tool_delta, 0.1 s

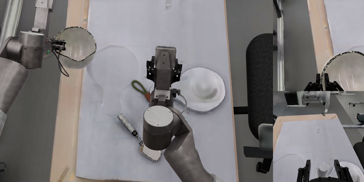R 78 937 428, 10 50 86, 99 0 -12, 55. L -249 1030 537, 7 85 52, 99 1 -15, 9. Camera 1183, 0 94 34, 100 0 0

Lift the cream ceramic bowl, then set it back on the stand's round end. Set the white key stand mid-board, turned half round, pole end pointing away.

R498499500500500500501 L500500500500500500491
